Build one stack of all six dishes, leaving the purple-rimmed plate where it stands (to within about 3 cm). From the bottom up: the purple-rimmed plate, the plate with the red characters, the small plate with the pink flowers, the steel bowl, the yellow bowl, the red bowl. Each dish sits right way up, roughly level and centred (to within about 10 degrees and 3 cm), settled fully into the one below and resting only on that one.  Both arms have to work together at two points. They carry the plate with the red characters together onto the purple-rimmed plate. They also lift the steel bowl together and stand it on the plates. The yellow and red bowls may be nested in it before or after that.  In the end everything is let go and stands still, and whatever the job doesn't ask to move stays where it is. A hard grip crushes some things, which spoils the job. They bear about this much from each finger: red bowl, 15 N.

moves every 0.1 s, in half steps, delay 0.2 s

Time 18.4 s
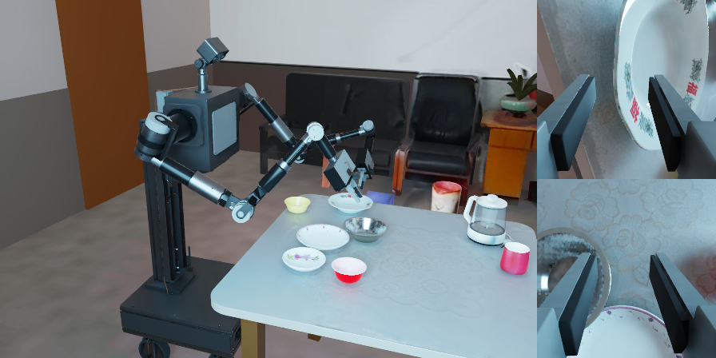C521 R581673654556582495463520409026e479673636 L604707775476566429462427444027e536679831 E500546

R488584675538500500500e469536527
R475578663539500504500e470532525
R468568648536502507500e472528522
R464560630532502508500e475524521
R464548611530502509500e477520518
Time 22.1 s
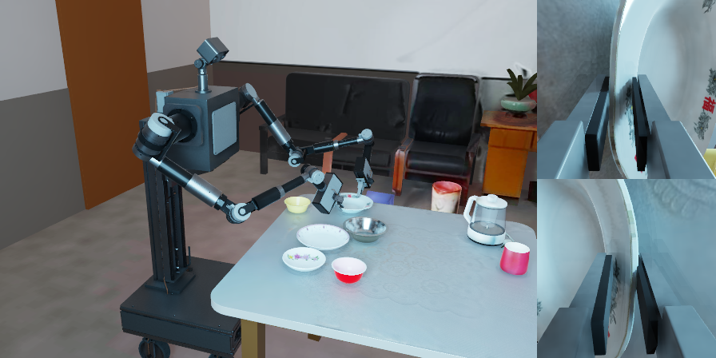C521 R577716732554573542456567440011e469685647 L602716767476566429462426444010e532683827 E500546

R476452449 L474452450
R473454439e495504441 L472454442
R474454441e495500442 L472454442
R473454439 L470452441
R474452441 L470452441
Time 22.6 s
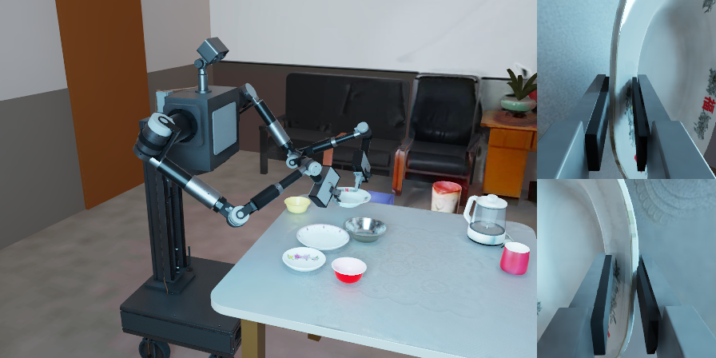C521 R572705723554573542456567439011e469685639 L596704757476566429462426444010e531684822 E500546

R487474466 L485474467
R499494492 L497494491
L500498500
hold
hold
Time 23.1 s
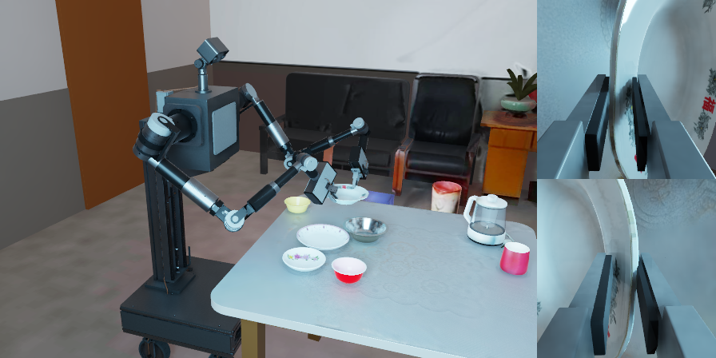C521 R568698713554573542456566439011e468686631 L592698748476566429462426444010e530684815 E500546

R494500489 L494500489
R489500479 L489500479
R487502475 L485502475
R492500484 L490502484
R492502484 L491500486
R489502479 L489500479
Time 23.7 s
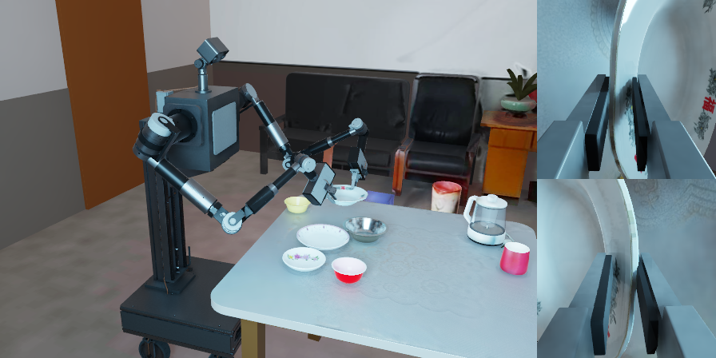C521 R566698710554573542457567439011e466686628 L590697745477566429462426444010e529685813 E500546

R487502475 L487502475
R492500484 L491502486
R492500484 L491502486
R490500478 L489500479
R489502474 L486502477
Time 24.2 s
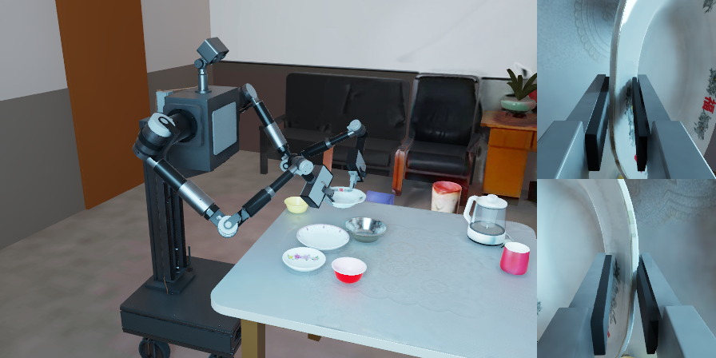C521 R563698705554573542457567439011e463688624 L587698740476566429462426444010e527686810 E500546

R492502484 L491502486
R492500484 L491502486
R489500479 L489500479
R487502475 L487502475
R492502484 L491502486
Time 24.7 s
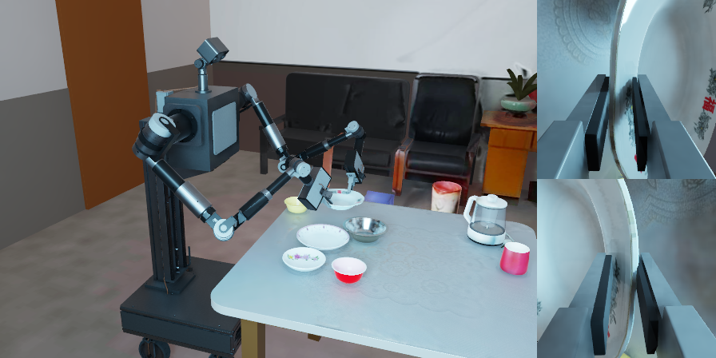C521 R561698700554573542457567439011e461689621 L585698735477566429462426444010e525687808 E500546

R494502483 L491502486e498502507
R489500479 L489502479e498502507
R487500475 L486502477
R492500484 L491500486
R492502484 L493502485
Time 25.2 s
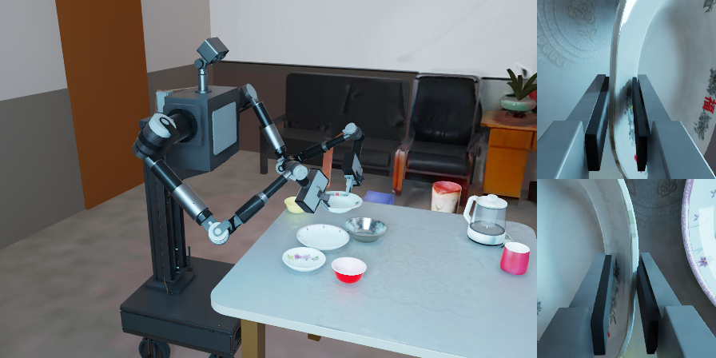C521 R558699695554573542457567439011e457691616 L582699729477566429462426444010e523688807 E500546

R489502479 L489502479
R487502475 L485502475
R492500484 L490500484e502502512
R492500484 L491500486e505500515
R490502478 L488504483
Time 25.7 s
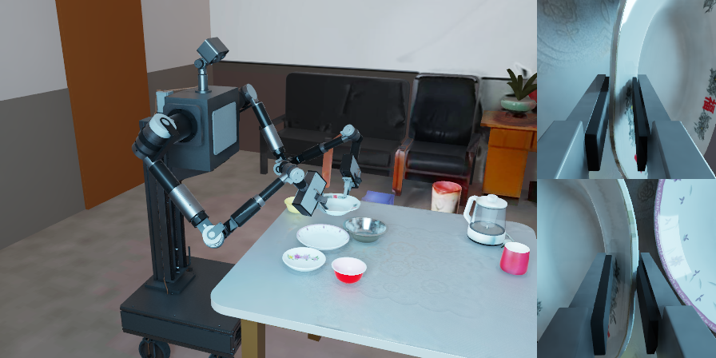C521 R555700690554573542457566439011e454692612 L579700724477566429462426444010e522689805 E500546

R489502474 L488502477
R492500484 L493500485
R492500484 L491502486
R489502479 L489502479e501500508
R487502475 L485502475e503500509
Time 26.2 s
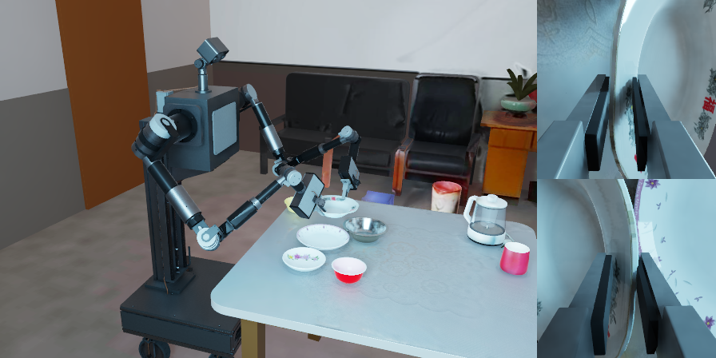C521 R553700685554573542457567439011e451692609 L577700720477566429462426444010e522689805 E500546

R492500484 L492502488
R492500484 L491502486
R489502479 L489502479
R487502475 L488502477
R492500484 L491500486e506498513
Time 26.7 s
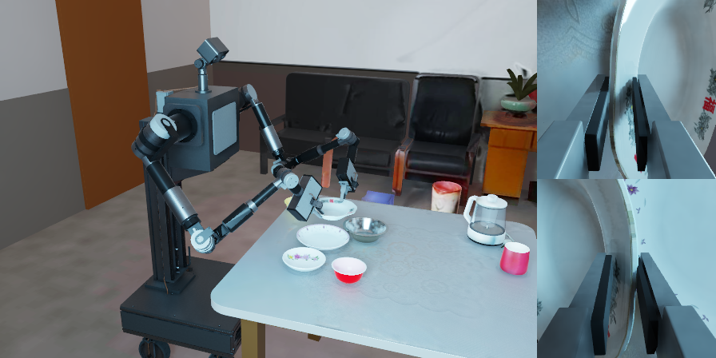C521 R550701680554573542457567439011e447693605 L574701714477566429462426444010e521690805 E500546

R492502484 L491500486e508498516
R489502479 L487504481
R487502475 L486502477
R492502484 L491500486
R492500484 L490500484
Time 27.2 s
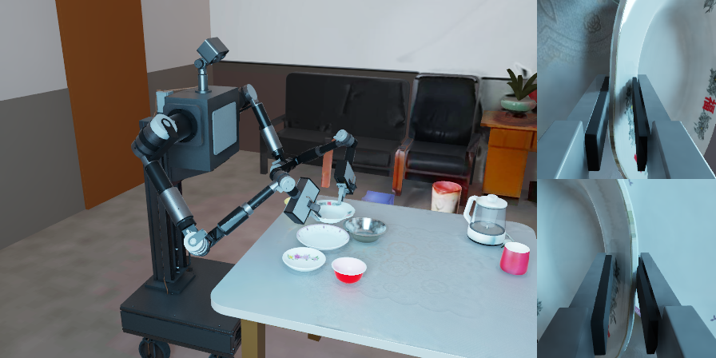C521 R547701675554573542457567439011e443693601 L571701709477566429462426444010e521690805 E500546

R489500479 L489502479e507498508
R487502475 L488502477e508496510
R492502484 L492504488
R492500484 L490502484
R489500479 L489502479
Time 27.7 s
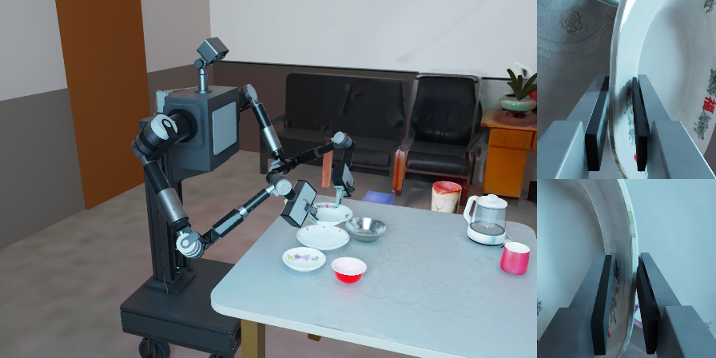C521 R544702669554573542457567439011e438693598 L568702704477566429462426444010e521690805 E500546

R487502475 L486500477e505496503
R490502482 L490500484e510496511
R490502484 L491504486
R489502479e479504494 L489502480
R487502475e477504493 L486500477
